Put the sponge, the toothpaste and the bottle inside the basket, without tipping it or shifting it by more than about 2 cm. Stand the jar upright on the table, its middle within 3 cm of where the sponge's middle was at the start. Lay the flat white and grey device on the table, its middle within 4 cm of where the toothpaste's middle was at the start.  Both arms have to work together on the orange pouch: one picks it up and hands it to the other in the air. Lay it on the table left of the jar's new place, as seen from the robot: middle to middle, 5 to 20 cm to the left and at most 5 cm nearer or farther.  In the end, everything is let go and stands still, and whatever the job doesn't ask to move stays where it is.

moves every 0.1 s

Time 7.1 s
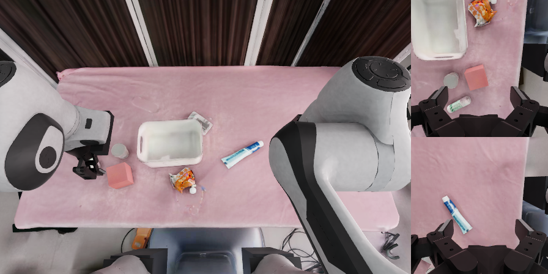C567 R555643299500600500499500400085e556558180 L429642297501600500504500400085e431558179

R497509505500498500500
R494518509500495500500
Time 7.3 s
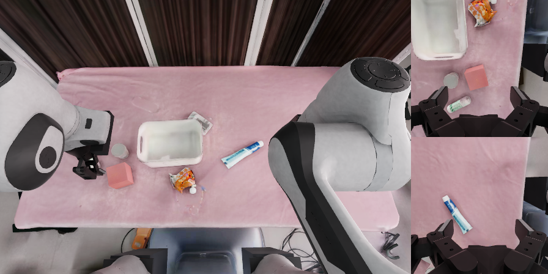C567 R555645300500600500501500400085e556558182 L429642297501600500504500400085e431558179

R487538519500491500473
R483550526500488500473
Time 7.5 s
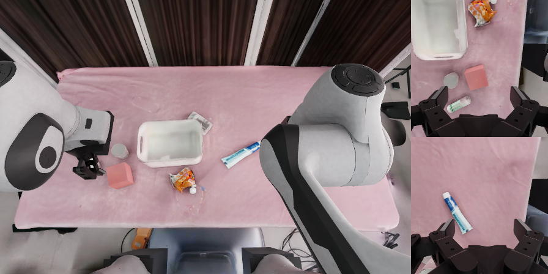C567 R552653303500600500509500400076e557555189 L429642297501600500504500400085e431558179

R480558530500486500477
R480558531500485500486
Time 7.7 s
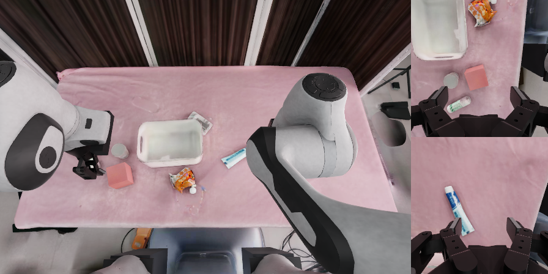C567 R547665309501600500519500402060e557551202 L429642297501600500504500400085e431558179

R480557531500485500495
R480558532500485500500
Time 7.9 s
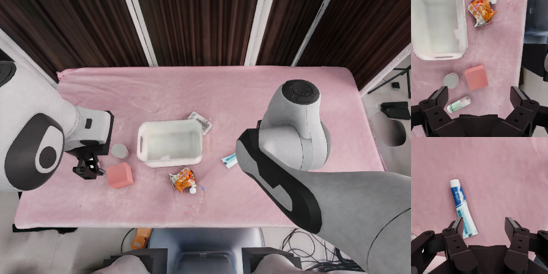C567 R543677315501600500530500405058e555550217 L429642297501600500504500400085e431558179

R481556531500486501500
R482553530500487501500
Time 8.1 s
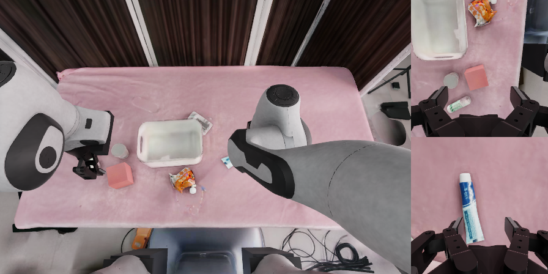C567 R539689321500600500540500408057e553552232 L429642297501600500504500400085e431558179

R487538522500490500500
R490526515500494500500
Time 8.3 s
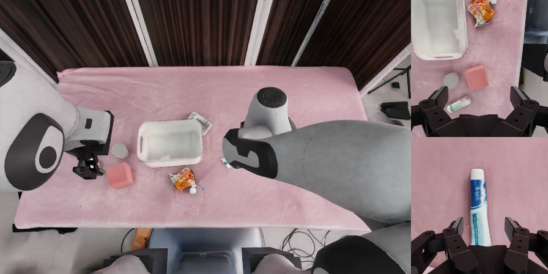C567 R537697325500600500546500411057e551554242 L429642297501600500504500400085e431558179

R496509506500497500500
R499502502
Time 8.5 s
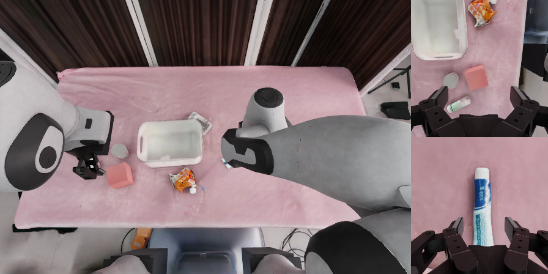C567 R536698326500600500547500412057e550555245 L429642297501600500504500400085e431558179

hold
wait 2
R500507500 L493507503500504500500
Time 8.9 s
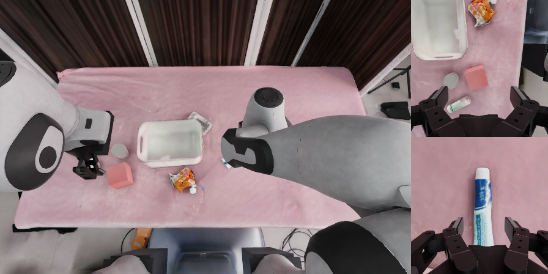C567 R536698326500600500547500412057e550555245 L429642297501600500503500400085e430557179

R500515500 L487515506500508500500
R500526501 L473531513500515500473
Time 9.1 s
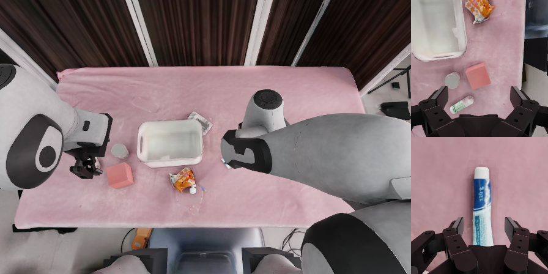C567 R536702326500600499547499412057e550556248 L425646299501600500494500400083e430556182

R500530502 L464541517500521500473
R500525503 L458547520500524500476
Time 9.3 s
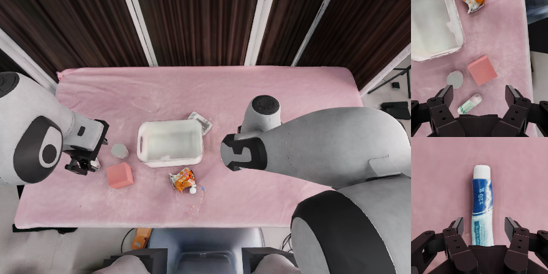C567 R536708326500600499547499412057e549558253 L417655302501600499478499403067e428554189

R500519503 L457547520501525500486
R500513502 L458547520501525500500
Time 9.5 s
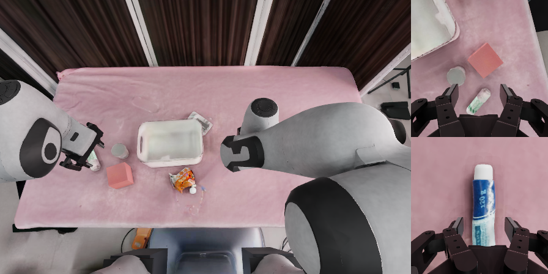C567 R536711326500600499547499412057e548560256 L408665305501600499460500408058e425551199

R500511501 L458547520501525500500
R500507501500500500460 L458547521500525500500
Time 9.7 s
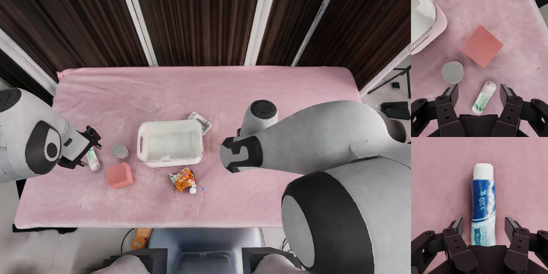C567 R536713326500600499547499412056e548561258 L399675309500600500443500418058e423550211

R500503501500500500460 L458546522500525500500
R500501501500500500460 L459545521500524500500
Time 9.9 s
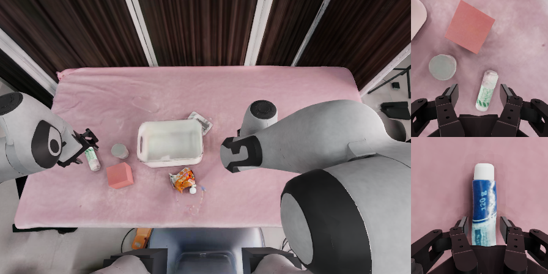C567 R536714326500600499547499412040e548561258 L390685313500600499429499430058e422551225

R500501500500500500460 L461544520501523500500
R500501500500500500464 L472532515501517500500
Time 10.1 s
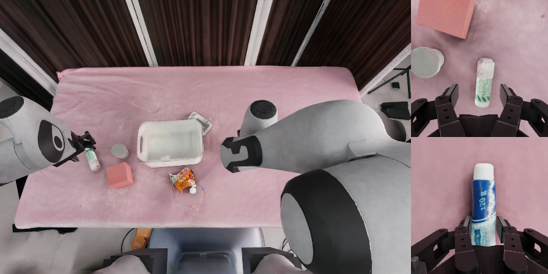C567 R536714326500600499547499412034e548561258 L383694316499600499419499442058e422554237

R500501500500500500466 L481521511500511499500
R500493500500500500466 L493506506500505499500
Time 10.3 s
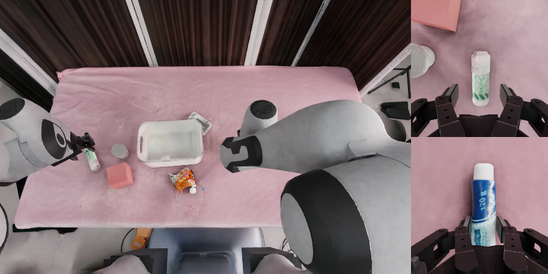C567 R536713327500600499547499412034e548561258 L380697318500600500415500447058e421556243

R500484500500500500466 L498501503
R500477500
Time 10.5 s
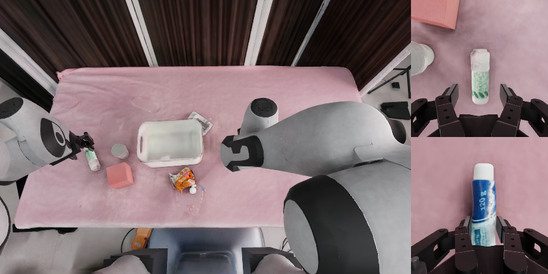C567 R536710327500600499547499412034e548560255 L379697318500600500415500448058e421556244

R501475499
R501487499
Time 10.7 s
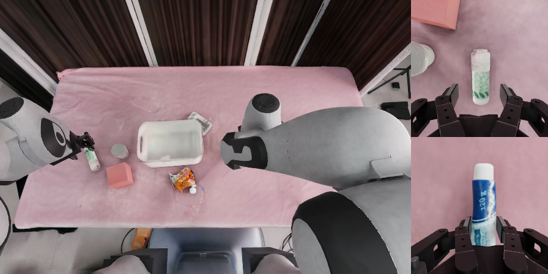C567 R536705327500600499547499412034e549558251 L379697318500600500415500448058e421556244

R500497499
R500503499
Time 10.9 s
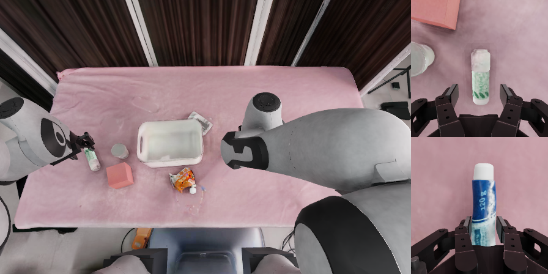C567 R536705326500600499547499412034e549557250 L379697318500600500415500448058e421556244

hold
hold
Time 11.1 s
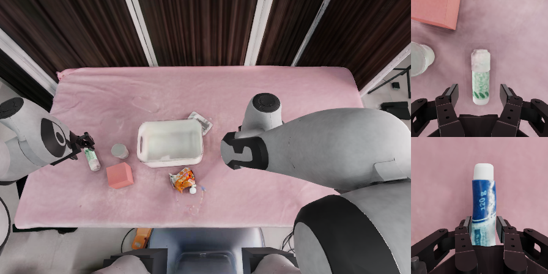C567 R536705326500600499547499412034e549557251 L379697318500600500415500448058e421556244

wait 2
R500489501 L499508500
R500478500 L498517499
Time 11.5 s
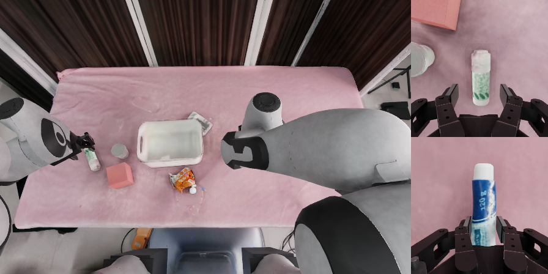C567 R536703327500600500547500412034e549557249 L379699318501600499415500447058e421557245

R495454499499501500490 L497528500
R489439498498502500490 L498532501
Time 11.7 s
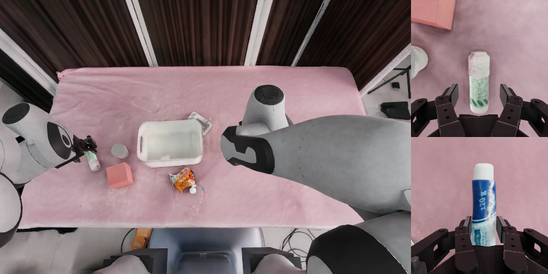C567 R535693327500600499547499412034e550554241 L379705317500600499415500447058e421559250

R467442499494506499490 L499527503
R450456500491509499490 L498521503
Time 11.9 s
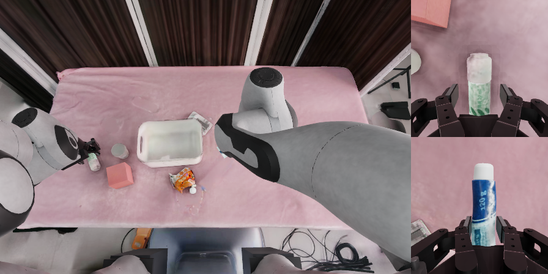C567 R528681326501600495542495409034e550552235 L379710317500600499415500447058e421561254

R434479503488511498490 L498514502
R433489505488512498490 L498512501
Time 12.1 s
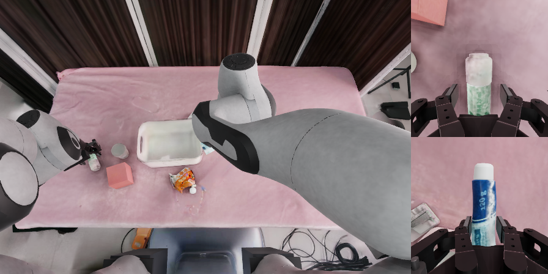C567 R513677326501599487534487407034e547553238 L379713317501600499415500447058e420563257

R434493504487512497490 L499507501501499501460
R433491504487512496490 L499504502500499501460
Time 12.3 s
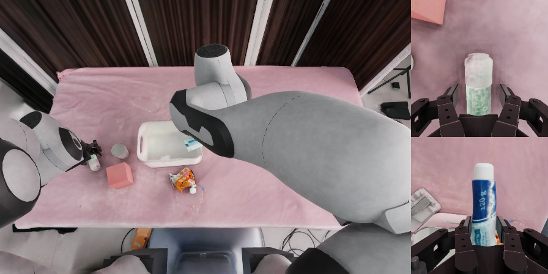C567 R499676327502597478525478406034e543556246 L379714318500600500415500447050e420563258

R433489503487512495490 L500501501500500500460
R432490504488512495490 L500501501500501500460
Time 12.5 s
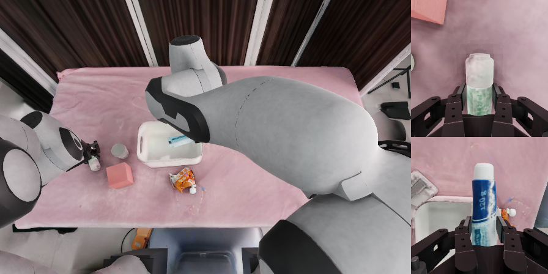C567 R485674327503595469516469406034e538560253 L379714318500600500415500447033e420563258

R438506501489511495490 L499500501500500500465
R444521498490509495490 L499501501500500500469
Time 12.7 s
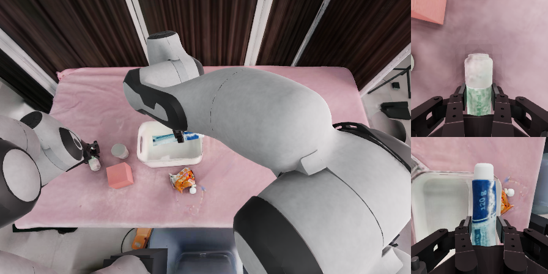C567 R472676326503592462508462408034e532566261 L379714318500600500415500447031e420563258

R467548493494506497490 L499492501500500500469
R485561491497503498490 L499483501500500500469
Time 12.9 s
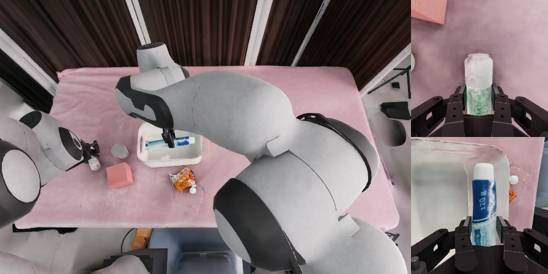C567 R466687324504591458504458410034e528573267 L379712318500600500415500447031e420563256

R500559490 L499476500
R501549492 L500477499
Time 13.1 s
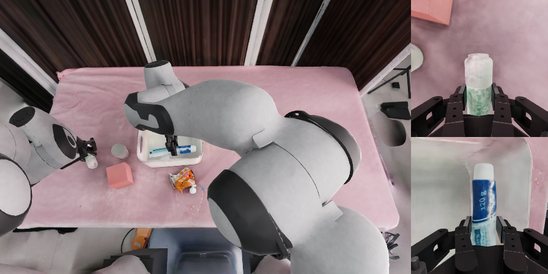C567 R466699322504590457503457410034e526576270 L379707318501600500416501446031e421560252

R500534495 L500489498
R501527495 L499497500
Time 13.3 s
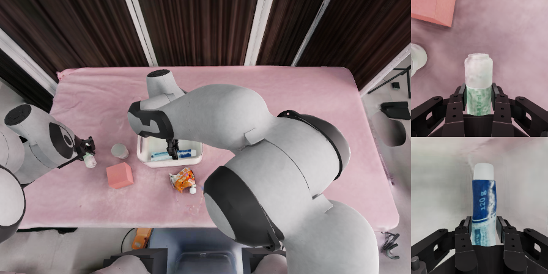C567 R466706321504590457503457410034e525579271 L379705318501600500416501446031e421559250

R501518497 L499502499
R501513498
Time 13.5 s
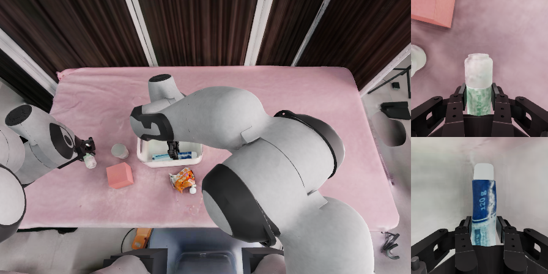C567 R466710320504590457503457410034e524580272 L379705318501600500416500446031e421559250

R501507499500499500514
R501503501500499500510
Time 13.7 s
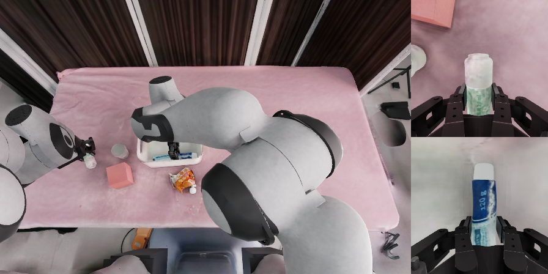C567 R466711320504590457504457410037e524581273 L379705318501600500416500446031e421559250

R501501501500500500510
hold
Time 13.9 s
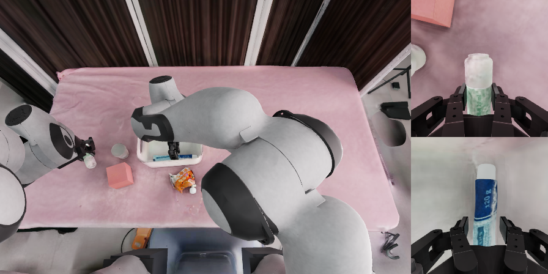C567 R466711320504590457504457410044e524581273 L379705318500600500415500447031e421559250

hold
hold
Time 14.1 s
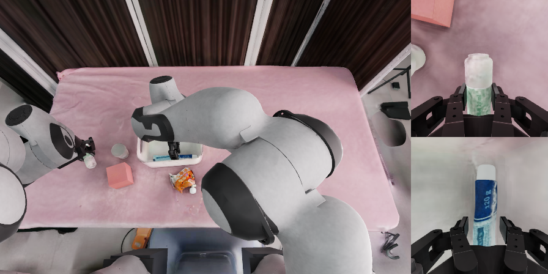C567 R466711320504590457504457410044e524581273 L379705318500600500415500447031e421559250

hold
R500491502 L502491501
R500482504 L505482501500498500490
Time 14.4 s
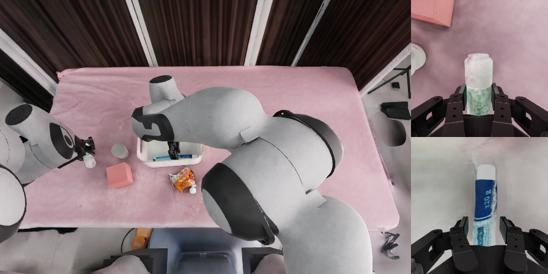C567 R466709321503590457504457410044e524580272 L379704318500600500416500446031e421558249

R500460507 L525471503501490500490
R500447509 L542467504502483500490
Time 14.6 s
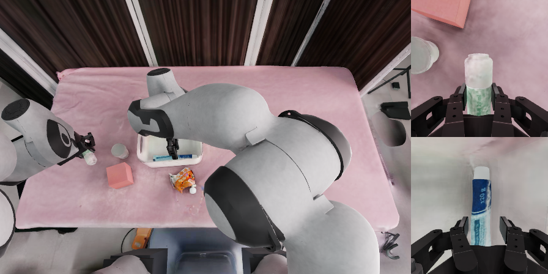C567 R466701322503590458504457410044e526577270 L385697319500600501422501438031e422556243

R503439514500498501500 L557470505503479500490
R506441518501495503500 L557473505503477499490
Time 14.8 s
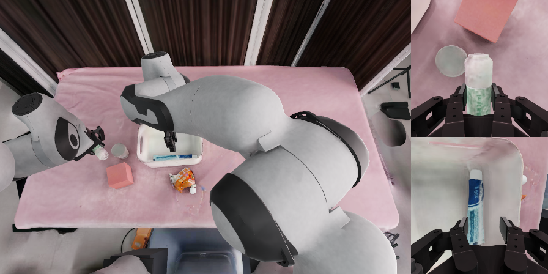C567 R466688326503591458507458409044e528573267 L397691321500600504433503426031e424553235

R518457530502487510540 L555475505503476499490
R528470538503480515540 L556474507503476499490
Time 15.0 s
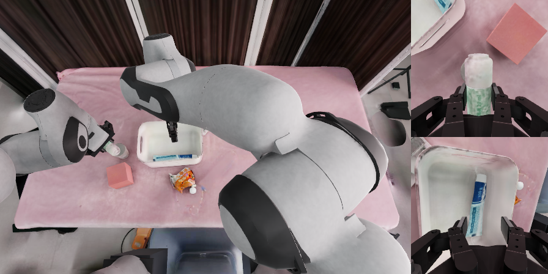C567 R470679333500592461521462410052e531571266 L409686323500600506448505415031e425551229

R536490543505476517537 L557473507503477499490
R535500542506474518528 L557474506503477499490
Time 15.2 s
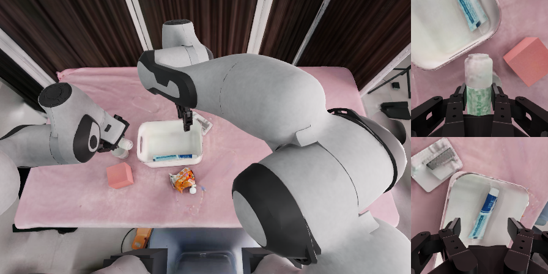C567 R478677342495593464542469415069e536571268 L421680325500600509463508407031e426551224

R531507541508474518520 L556474505503476498490
R532509542508474518511 L556474506503476498490
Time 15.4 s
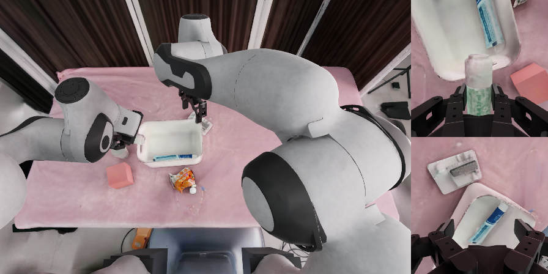C567 R485679351489594468562481424084e539573271 L433675326500599511481511402031e427550221

R530521538508476516500 L554484507503478498490
R524535532507478514500 L552494508503479498490
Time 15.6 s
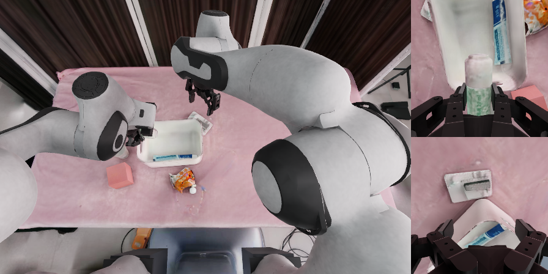C567 R491683359483594470576493435085e543576275 L444672328499599514497514401031e429550220

R509551515505487508500 L536525507502485499490
R500556504502495504500 L521546508502491499490
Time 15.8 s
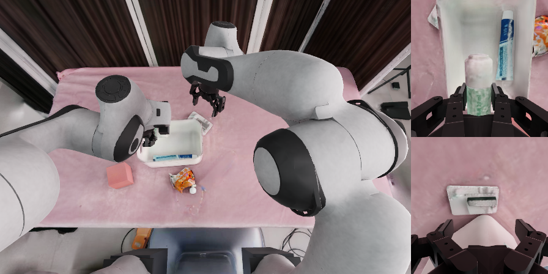C567 R493695361481594471581499441085e544580280 L452678329499599515507515401031e432551226

R495540497 L505563507501496499490
R497526498 L501563506
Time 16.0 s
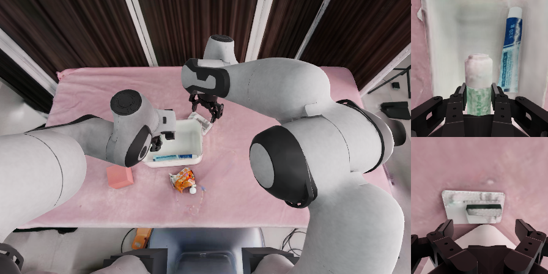C567 R492703360480594471581500442085e544584282 L453691330499599515509515402031e435554237

R501507500 L499551505
L499542506
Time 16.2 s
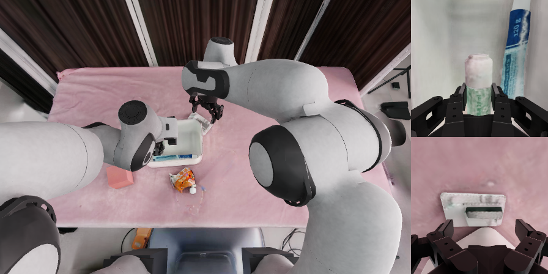C567 R492704360480594471581500442085e544584282 L452702331499599515509515402031e437557247

L500529505
L500522504
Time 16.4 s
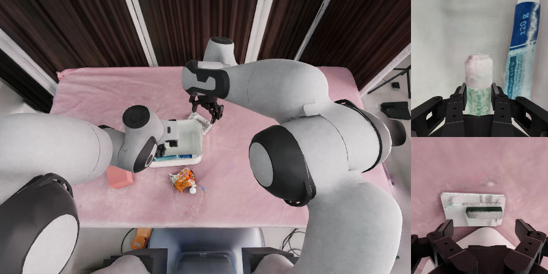C567 R492704360480594472581500442085e544584282 L452708332499599515509515402031e438560253

L500515503
L500512502
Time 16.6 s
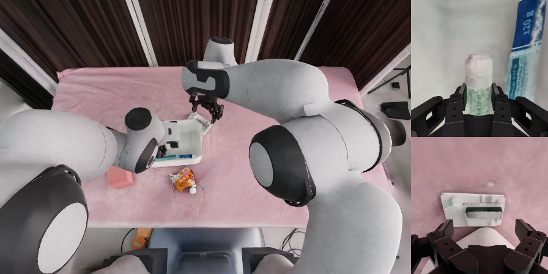C567 R492704360480594472581500442085e544584282 L452711332499599515509515402031e439562255

L499507501500500500514
L500503501500500500514
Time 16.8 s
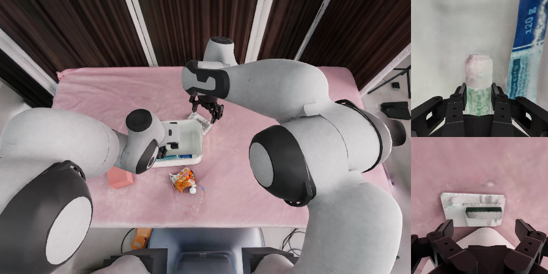C567 R492704360480594472581500442085e544584282 L452713332499599515509515402034e439563257

L500499502500500500514
L500499501500500500508
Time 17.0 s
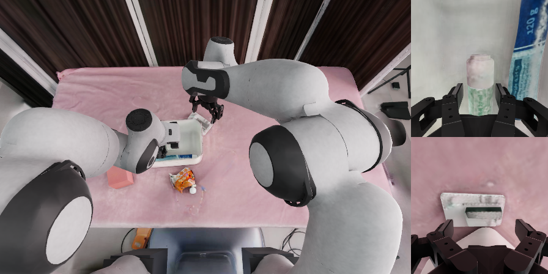C567 R492704360480594472581500442085e544584282 L452713332499599516509516402045e439563257

hold
hold
R498508498 L499491499
